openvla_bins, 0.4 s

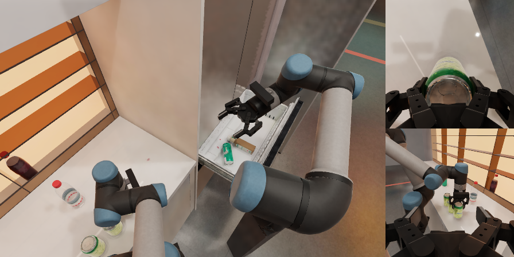R 120 -7 763, -84 54 -6, -49 -71 51, 85. L -286 311 936, 0 61 80, 51 68 -52, 62. Camera 1313, 0 -61 -79

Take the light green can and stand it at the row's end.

148 131 185 151 123 103 255 128 128 128 128 128 128 67
